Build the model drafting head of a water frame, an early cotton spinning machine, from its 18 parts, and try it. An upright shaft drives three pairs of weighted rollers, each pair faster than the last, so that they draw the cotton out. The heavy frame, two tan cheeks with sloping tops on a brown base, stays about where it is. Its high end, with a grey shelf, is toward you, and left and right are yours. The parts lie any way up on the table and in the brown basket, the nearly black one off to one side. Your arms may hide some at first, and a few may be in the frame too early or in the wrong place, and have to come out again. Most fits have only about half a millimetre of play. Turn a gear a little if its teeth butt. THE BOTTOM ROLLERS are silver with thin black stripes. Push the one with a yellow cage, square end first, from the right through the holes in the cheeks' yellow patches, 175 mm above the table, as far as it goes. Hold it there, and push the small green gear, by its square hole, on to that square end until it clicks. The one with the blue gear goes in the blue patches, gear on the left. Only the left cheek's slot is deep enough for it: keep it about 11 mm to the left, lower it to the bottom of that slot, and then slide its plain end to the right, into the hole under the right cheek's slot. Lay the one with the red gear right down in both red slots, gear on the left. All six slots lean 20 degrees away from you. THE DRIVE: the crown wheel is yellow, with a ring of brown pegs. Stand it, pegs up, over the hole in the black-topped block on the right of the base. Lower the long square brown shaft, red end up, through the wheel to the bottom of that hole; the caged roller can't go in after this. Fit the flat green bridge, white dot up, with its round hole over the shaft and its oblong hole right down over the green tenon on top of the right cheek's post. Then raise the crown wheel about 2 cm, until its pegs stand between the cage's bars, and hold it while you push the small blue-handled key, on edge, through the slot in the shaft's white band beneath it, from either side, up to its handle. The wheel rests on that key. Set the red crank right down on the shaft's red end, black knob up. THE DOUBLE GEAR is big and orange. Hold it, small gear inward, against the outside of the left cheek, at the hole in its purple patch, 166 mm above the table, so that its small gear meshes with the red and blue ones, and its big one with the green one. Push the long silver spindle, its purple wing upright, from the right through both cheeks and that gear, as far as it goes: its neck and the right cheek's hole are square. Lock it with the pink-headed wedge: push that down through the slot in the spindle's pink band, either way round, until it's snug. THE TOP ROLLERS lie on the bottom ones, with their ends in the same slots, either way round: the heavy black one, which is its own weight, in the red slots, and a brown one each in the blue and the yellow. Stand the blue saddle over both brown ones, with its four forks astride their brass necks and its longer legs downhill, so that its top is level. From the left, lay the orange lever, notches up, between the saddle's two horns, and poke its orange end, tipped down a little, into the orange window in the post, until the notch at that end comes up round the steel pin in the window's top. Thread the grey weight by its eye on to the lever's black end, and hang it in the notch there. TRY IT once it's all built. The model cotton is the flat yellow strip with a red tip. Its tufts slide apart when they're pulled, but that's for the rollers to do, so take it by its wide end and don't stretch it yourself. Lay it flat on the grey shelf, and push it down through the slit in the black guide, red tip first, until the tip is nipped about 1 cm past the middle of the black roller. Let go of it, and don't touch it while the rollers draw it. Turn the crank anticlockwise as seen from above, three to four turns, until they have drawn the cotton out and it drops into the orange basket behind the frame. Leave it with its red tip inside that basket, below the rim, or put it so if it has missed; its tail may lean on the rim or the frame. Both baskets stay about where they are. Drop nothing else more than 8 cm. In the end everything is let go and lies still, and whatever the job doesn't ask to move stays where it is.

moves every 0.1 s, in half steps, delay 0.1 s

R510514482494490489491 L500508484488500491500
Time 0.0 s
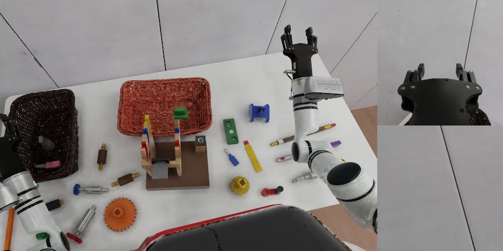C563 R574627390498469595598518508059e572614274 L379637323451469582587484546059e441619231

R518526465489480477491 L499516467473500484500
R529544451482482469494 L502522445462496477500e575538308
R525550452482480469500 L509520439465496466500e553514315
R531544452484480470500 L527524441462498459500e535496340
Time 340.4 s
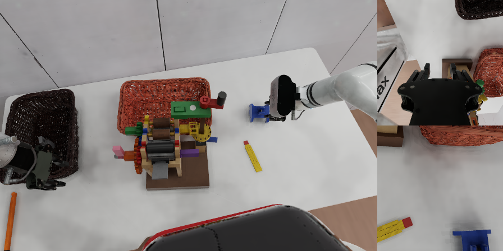C563 R561674353476591534505466594036e604600277 L430637291526597501496500600038e399561238

R503508505
R502504502
hold
hold
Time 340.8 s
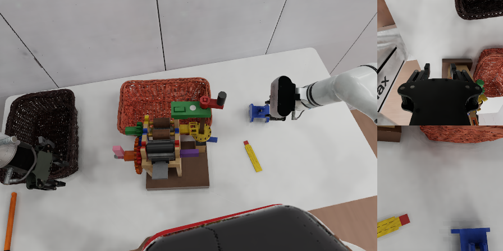C563 R562675354476591534504466594036e603601277 L430637291526597502496500600038e399561238

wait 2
R495516505
R492528510
R490530510
R490524510
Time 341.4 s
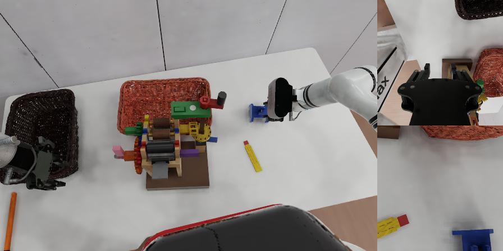C563 R561680356476591534504466594036e601602278 L430637291526597502496500600038e399561238

R492518507
R495514505
R496514507
R497514505
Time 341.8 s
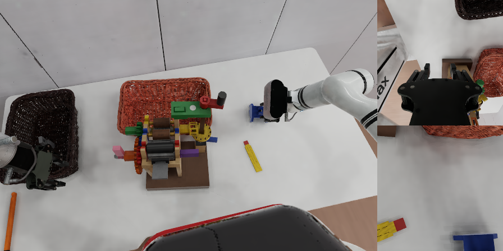C563 R560683357476591534504466594036e599602279 L430637291526597502496500600038e399561238

R495512505
R495512505
R495506503500498500464
R496502499500498502464
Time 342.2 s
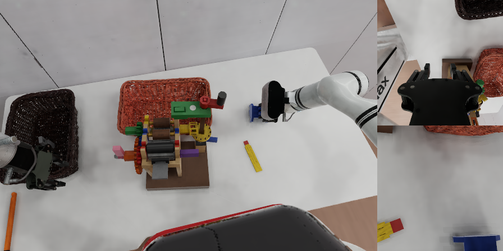C563 R559685358476591534503466594024e597603280 L430637291526597502496500600038e399561238

R498500500500500502476
R502500500500502500479
R502500498500502500479
R502502498500500500479
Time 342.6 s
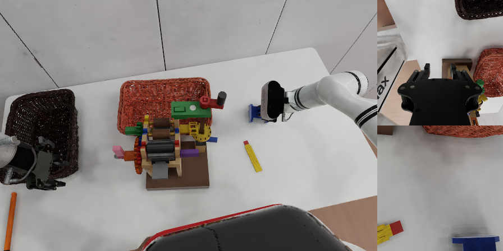C563 R559685358476591534504465594022e597603280 L430637291526597502496500600038e399561238

hold
hold
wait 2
R498474500
R496446501
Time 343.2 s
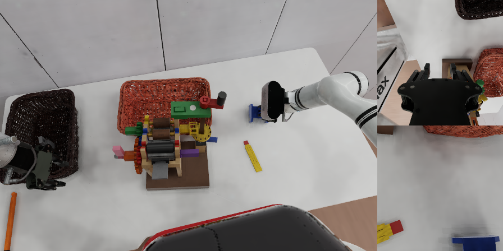C563 R559684357475591533504467594022e597602280 L430637291526597502496500600038e399561238

R464426517507494508490
R431424526509490514490
R407424524510488519490
R399424523510488519490
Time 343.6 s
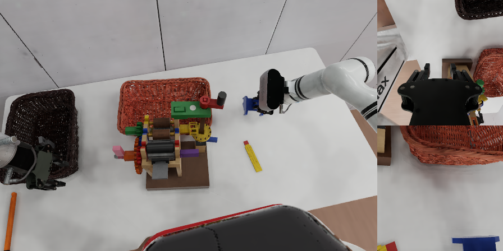C563 R548670360467587536502463593022e597600282 L430637291526597502496500600038e399561238

R398426518510488521490
R395426512508486520490
R397422510508488518490
R396420508509488516490
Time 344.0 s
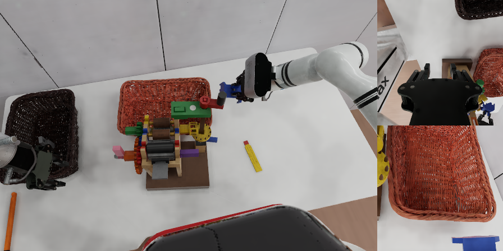C563 R528657362453580537501459591022e593598286 L430637291526597502496500600038e399561238

R395420501507488516490
R396420498507488516490
R397418496505486515490e452488522
R397418492505486513490e448484523
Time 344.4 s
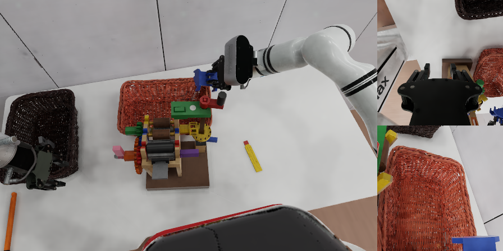C563 R509642362442573535498456590022e585594291 L430637291526597502496500600038e399561238

R397424485502488511490
R398426480500488508490
R413436479499490506490
R426450473498492502490
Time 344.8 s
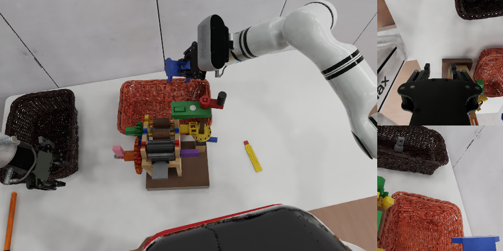C563 R490628359435570530495457590022e576589295 L430637291526597502496500600038e399561238

R434460473496494499490
R452470483
R459482471493498492490
R457490454485500484490
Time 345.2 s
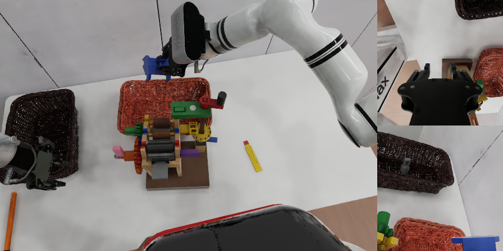C563 R481624354437573526493462592022e567583298 L430637291526597502496500600038e399561238

R448484448487496485490
R466492441484500480490
R485508431477504472490
R490504455487500483490
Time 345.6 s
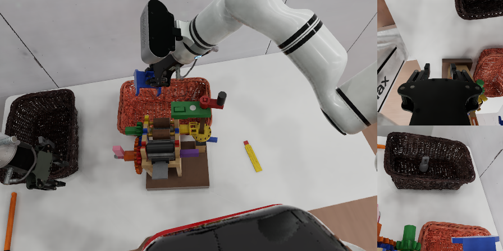C563 R476625342449585515491477597022e557575299 L430637291526597502496500600038e399561238

R497502456489502483490
R511510449484506478490
R506504456487502483490
R506500464490502488490
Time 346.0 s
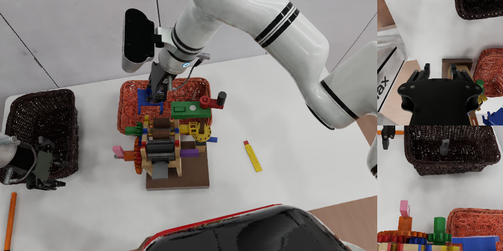C563 R476626333460591508491488599022e549569298 L430637291526597502496500600038e399561238

R511504468490504488490
R509504467490502488490
R504502482495502493490
R503500486497502495490
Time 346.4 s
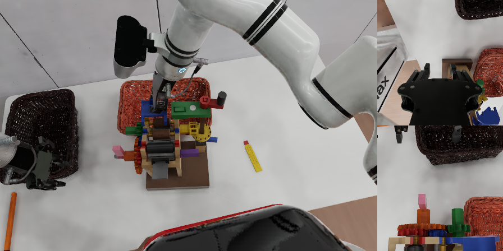C563 R479627328468595503494495600022e546566296 L430637291526597502496500600038e399561238

R505500485497500495490
R507500485497500495490
R507502487497502495490
R505502489497500495490
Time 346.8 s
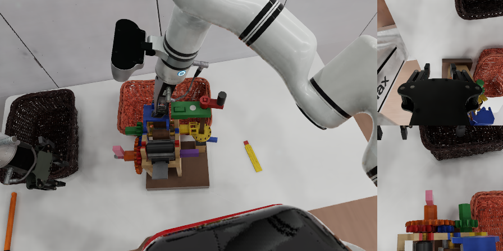C563 R481628325471596500495498600022e545566296 L430637291526597502496500600038e399561238

R505500487497500495490
R505500489
R501500494
hold
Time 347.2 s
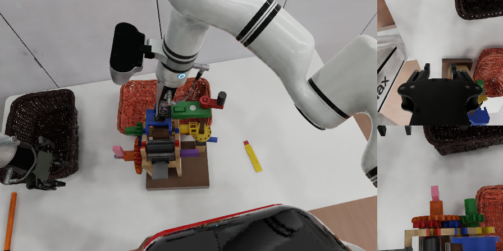C563 R482628323473596499496500600022e544565296 L430637291526597502496500600038e399561238

hold
hold
R500506502503500497507
R502512502506502493500
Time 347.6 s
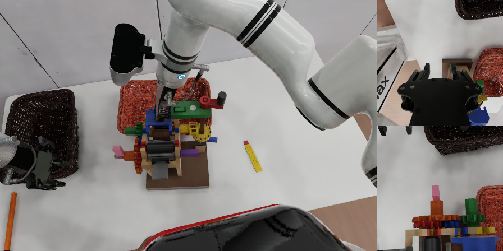C563 R482629323474597500496499600022e544566296 L430637291526597502496500600038e399561238

R500514502505502495500
R498512502
R498512502
R500512502
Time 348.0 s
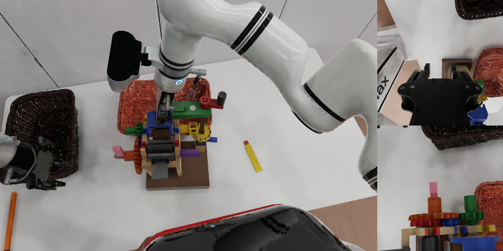C563 R482631323476597502497497600022e544567295 L430637291526597502496500600038e399561238

R500512502
R500514502
R500512500
R500512500
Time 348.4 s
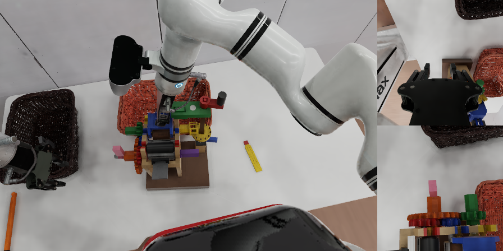C563 R482634323476597502496497600022e544569295 L430637291526597502496500600038e399561238

R500512502
R500512502
R500506502
hold
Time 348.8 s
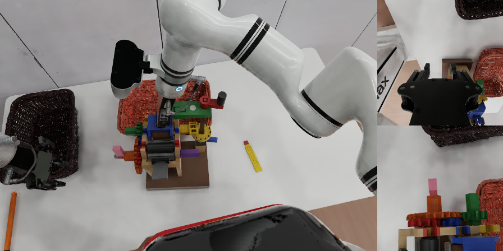C563 R482635323476597502496497600022e544570295 L430637291526597502496500600038e399561238

hold
hold
R500502500500500500514
R500502500500500500514
R500502500500500500510
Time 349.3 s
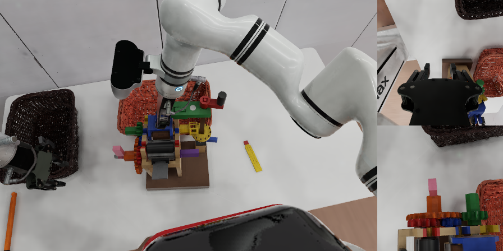C563 R482636323476597502496497600033e544570295 L430637291526597502496500600038e399561238

hold
hold
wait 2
R498480500
R494460499
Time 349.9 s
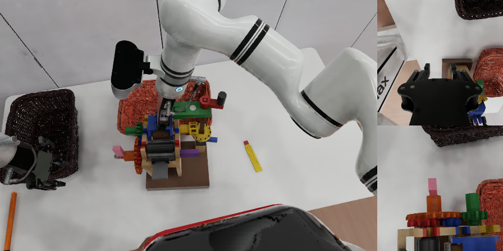C563 R482635323477597502497497600035e544569295 L430637291526597502496500600038e399561238

R490446500
R490444500
R494464501
R496484499
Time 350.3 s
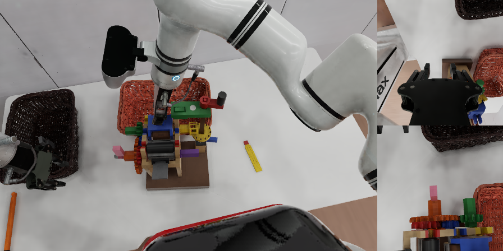C563 R480626323476597502496497600035e542564295 L430637291526597502496500600038e399561238

hold
hold
hold
R506486473495494511500 L484516490503512503486
R512474445491486521500 L465530482505526505486
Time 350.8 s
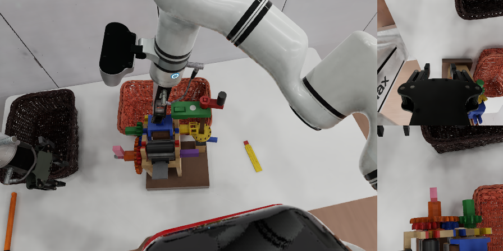C563 R480625321473596501495498600035e544565295 L429638290525597502500498600034e399561237

R521482453490488516500 L465528482501520504490
R526486457492492517500 L469528483502518502500
R528482447491492521500 L469530481502522502500
R534484446491492521500 L467532481501520504500
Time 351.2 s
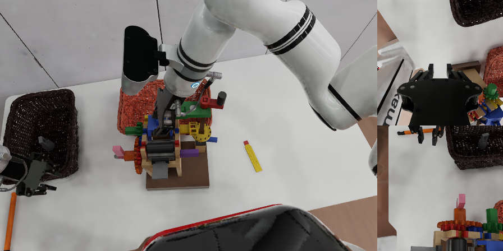C563 R484620309460591492486502599035e556574298 L422644287523597500517496598025e398563234

R542488450492498519500 L469530483501520504500
R548488449491502521500 L467532481501522504500
R550490452491502521500 L465532480501522504500
R559502466492512519500 L464534480503524505500
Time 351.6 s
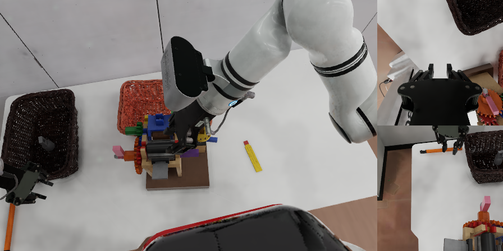C563 R492617299447584487485505599035e569585297 L415650283519598498534495594025e397565232

R568514478494520517500e600560465 L460536479503526505500
R558518488497516514500e589544466 L469530481502520502500
R554524508500520510500 L469530481502520502500
R556530525502528509500 L464536480503526505500
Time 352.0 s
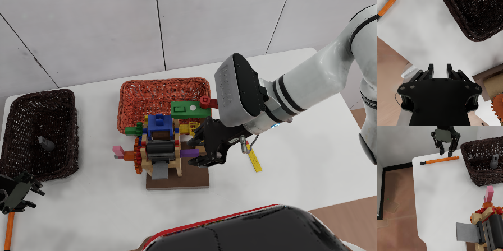C563 R503619296437577493496506600035e584596290 L408656280516599498551494586025e396568230

R548528523501524506500 L467530481501520504500
R543530528501522504500 L471528481501520504500
R545532537505526503500 L467532482501524504500
R544532534503524503500 L467532481501520504500
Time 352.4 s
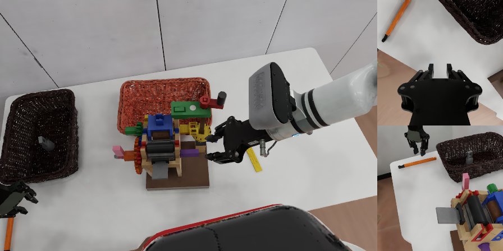C563 R513625303435575506513504599035e594603280 L401662277512599497565495576025e396570227

R539532537503522503500 L469530481502520502500
R541534544506526501500 L467532481502524502500
R542532542506526499500 L467530481501520504500
R524518522502514500500 L464536478503524505500
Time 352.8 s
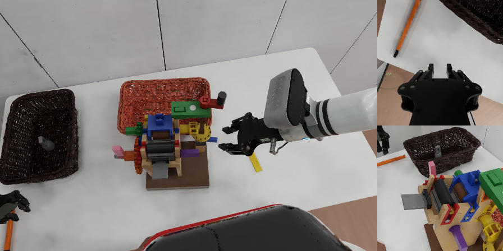C563 R520631310436575518527500596035e598608272 L395666274509599497576495565025e396572226

R507506506 L455542474503532505500
R498498502 L450546468503532507500
L451546471505532507500
L473530482501518504500
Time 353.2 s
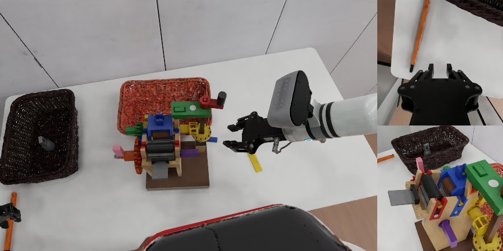C563 R522633311437574521531500595035e599609269 L385675269504600499591497542025e396575222

L475526482500514502500
L474526486503522503500
L471528483503520503500
L485518486500510502500
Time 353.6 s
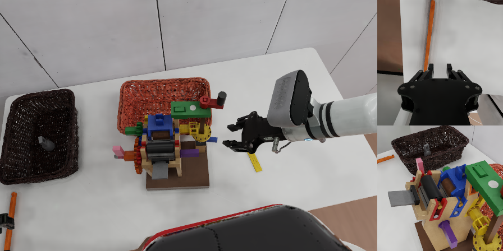C563 R522632311436574521531500595035e599609270 L379680266501600500596499529025e397577221

L488516491500506502500
L487516493502512502500
L486516489502510502500
L490514490500508500500
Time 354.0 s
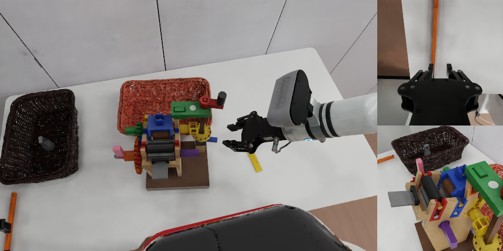C563 R522632311436574521531500595035e599609270 L376683265499600501597500523025e397579220

L490512492500508500500
L493512494500506500500
L493510496502506500500
L493510494502506500500
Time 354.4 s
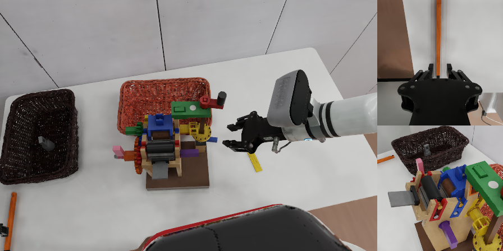C563 R522632311436574521531500595035e599609270 L374685263499600501598501517025e397580220

L497508495
L500504498
hold
hold
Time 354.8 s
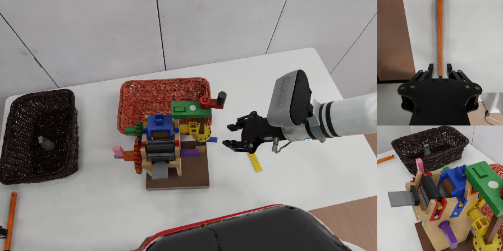C563 R522632311436574521531500595035e599609270 L373685263499600501599501516025e398581219

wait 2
L502518500
L502532500
L504534501
L503526503
L502520502
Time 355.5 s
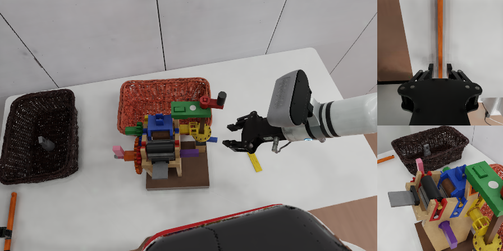C563 R522632311436574521531500595035e599609270 L373691262499600502599501517025e399584221

L500516502
L500516502
L502516502
L502516502
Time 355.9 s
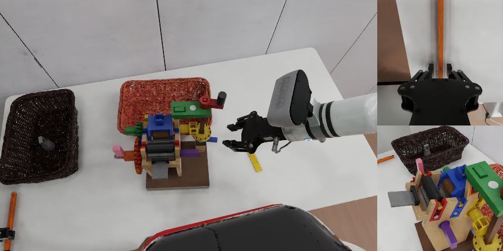C563 R522632311436574521531500595035e599609270 L373694262499600502599501517025e400586222

L502512502
L502506502498500502476
L500502502498502502476
L499500504500502500487
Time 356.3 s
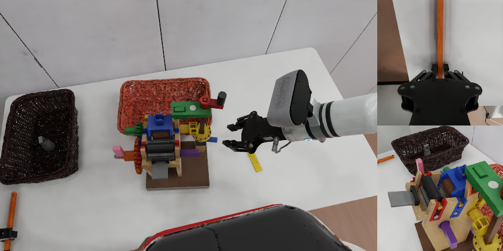C563 R522632311436574521531500595035e599609270 L373696263499600501599501516007e401587223

L500500500500500500494
L502500500500500500494
L502500500500500500494
hold
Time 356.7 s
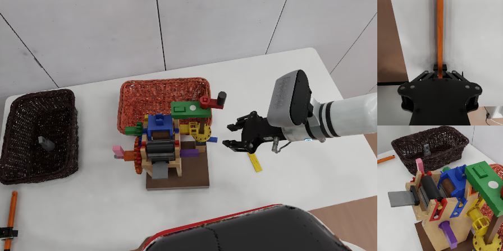C563 R522632311436574521531500595035e599609270 L373696263499600501599501516007e400586223

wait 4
L500472498
L500446498
L517424479500506500494
L537416463500510502494
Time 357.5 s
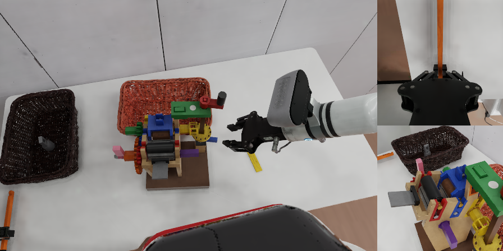C563 R522632311436574521531500595035e599609270 L376687262499600502599501516007e398580218

L552414450498516502494
L555412453497518503494
L564412461497520503494
L567412468497522503494
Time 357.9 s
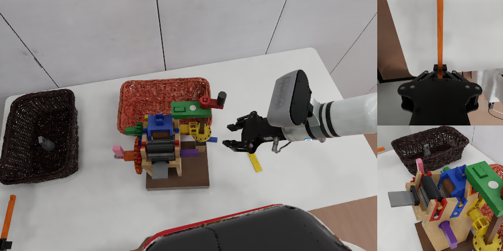C563 R522632311436574521531500595035e599609270 L388670254498600500600502504007e395566206

L571412477496526501494
L571414483495528503494
L573416496497530503494e505448505
L575416504497534503494e504456517
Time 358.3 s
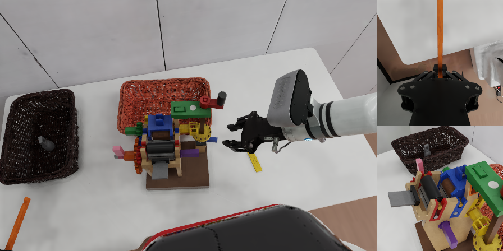C563 R522632311436574521531500595035e599609270 L404653250497600498599503486007e395553204

L578420519497538503494
L577424529497540503494
L574432545499542504494
L570438552499542504494
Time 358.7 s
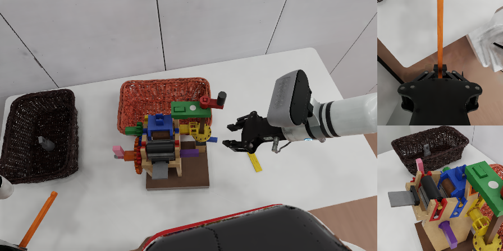C563 R522632311436574521531500595035e599609270 L419638254494600496592504461007e396547214

L565452557500540502494
L557462558500536502494
L545470547500528502494
L544474551498528502494
